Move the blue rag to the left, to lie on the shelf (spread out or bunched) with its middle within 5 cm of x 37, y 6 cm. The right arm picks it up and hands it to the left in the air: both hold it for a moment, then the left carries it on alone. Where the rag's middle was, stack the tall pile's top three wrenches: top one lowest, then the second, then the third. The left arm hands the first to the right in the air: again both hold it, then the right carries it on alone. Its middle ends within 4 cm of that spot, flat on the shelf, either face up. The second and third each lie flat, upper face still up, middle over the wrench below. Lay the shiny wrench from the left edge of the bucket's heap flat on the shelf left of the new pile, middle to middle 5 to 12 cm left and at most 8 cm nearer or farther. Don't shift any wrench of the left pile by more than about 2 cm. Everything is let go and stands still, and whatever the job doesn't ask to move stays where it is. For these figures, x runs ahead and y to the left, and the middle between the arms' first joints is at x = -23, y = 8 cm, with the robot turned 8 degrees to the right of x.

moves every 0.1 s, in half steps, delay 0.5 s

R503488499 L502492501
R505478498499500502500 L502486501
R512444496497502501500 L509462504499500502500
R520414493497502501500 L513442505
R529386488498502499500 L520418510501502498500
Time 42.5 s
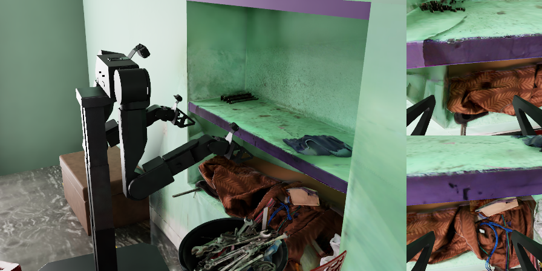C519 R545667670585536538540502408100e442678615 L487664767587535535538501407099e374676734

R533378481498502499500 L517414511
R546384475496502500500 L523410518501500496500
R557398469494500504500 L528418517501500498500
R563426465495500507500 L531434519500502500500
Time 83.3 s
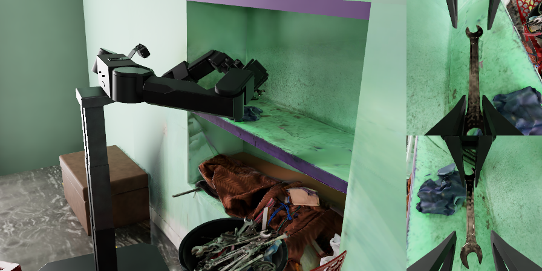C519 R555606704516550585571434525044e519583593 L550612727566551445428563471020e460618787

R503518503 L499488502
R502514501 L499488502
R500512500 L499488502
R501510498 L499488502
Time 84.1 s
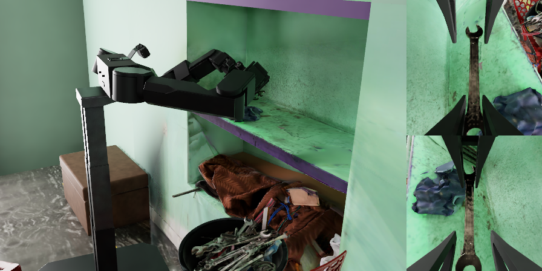C519 R557608706516550585571435525044e520584595 L550611725565552444427563474020e461617786

hold
hold
hold
hold
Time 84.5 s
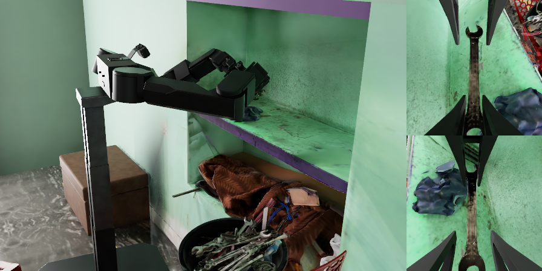C519 R557609706516550585572435525044e520584595 L551611725565552444427564474020e462616786

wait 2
R502502501
hold
R502504501
R503504499
R503504499
hold
R500500500498500499460
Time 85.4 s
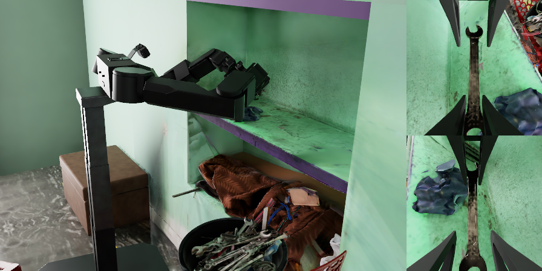C519 R557610706516550585572435525044e520585596 L550611725565552444428564475020e462616786

R500500500498500499460
R499498502500500500472
R502496501500500500481
R500498500500498500481
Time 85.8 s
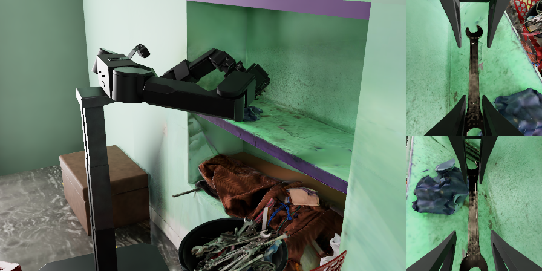C519 R557611706516550585572435525044e520585596 L550610725565552444428564475020e462616786

R500498500500500500481
hold
hold
hold
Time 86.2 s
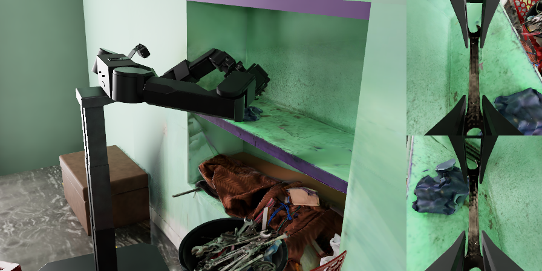C519 R557611706516551585572435525020e520585596 L550611725565552444428564475020e462616786

hold
L500498500500500500514
L500498500500500500509
L500500500500500500508
R497496503
R499496502 L500504500
L500506500
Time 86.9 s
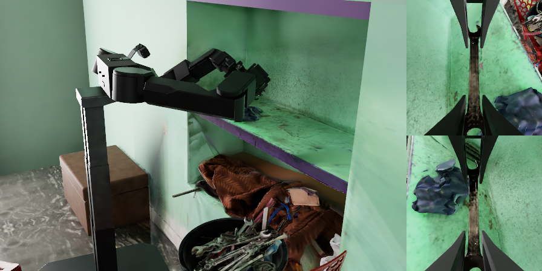C519 R558611706516551585572435525020e520585596 L550611725565552445428564475021e462616786

L500506500
L500504500
L492494503
L486486509
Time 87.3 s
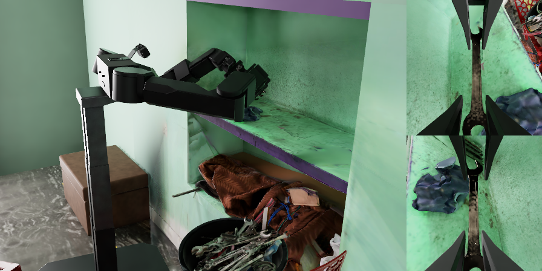C519 R558612706516552584572436525020e520585596 L551610725565551445428565475029e462616786

R504500489 L470478531
R509500478 L461474551498498499500
R525504454499506502490 L463478572498490499500
R539508434500512504490 L468486571496486499500
R541506441501512503490 L477494542496490499500
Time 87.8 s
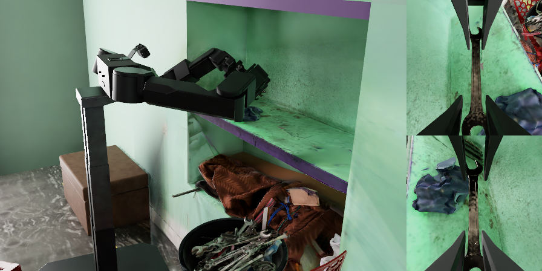C519 R558612706516551584572436525020e520585596 L550609725565552444427564475029e461616787

R542508441502518507490 L484510536492486503500
R542514437502522512490 L486516540487478506500
R535512443503520510490 L487516534492482503500
R544514438504528512490 L485518537492480503500
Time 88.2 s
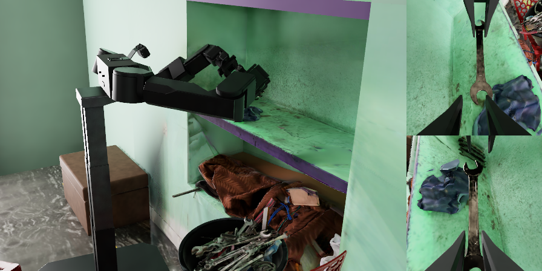C519 R557612703514551585573437527020e520585594 L543605735567551446429564471029e455615793

R542514441506532517490 L491514539486472503500
R544522431504534517490 L486522546483468504500
R546522426503536519490e476524463 L484528552484468507500
R546520426505536519490e477524465 L484522545485468505500
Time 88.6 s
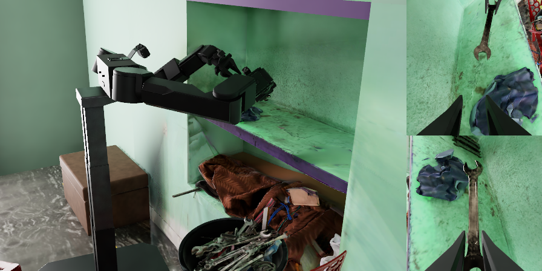C519 R563614694519551584578440519020e517585588 L541605744573549452432561459029e448618797

R547518430508536518490 L486518546486468503500
R546522426505536519490 L484520545486468503500
R546518426505536519490 L487522551487466506500
R546520426505536519490 L487520551487468506500
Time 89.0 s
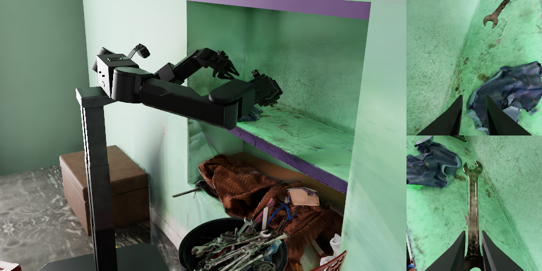C519 R570617684530552580586449501020e513587583 L540608753581547464442554439029e441624798

R544522425505536519490 L487518549486468503500
R545522423503538519490 L487520549486466503500
R545520423503536519490 L487524544485466505500
R544518425505536519490 L490522541485468505500
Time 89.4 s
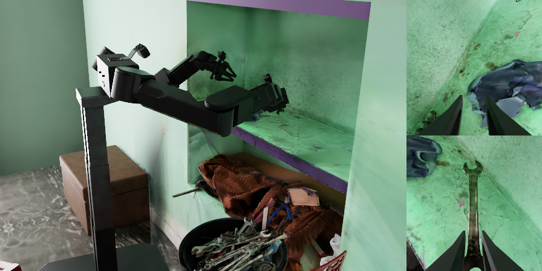C519 R578621673540553574590462478020e510591578 L538612763586546480458544420029e435631797

R545518423505538519490e490516487 L492518536483470504500
R543520422503536519490e489516489 L494520538483468504500
R543520424506536517490 L493520540483468504500
R542526426506534517490 L494524538483470504500
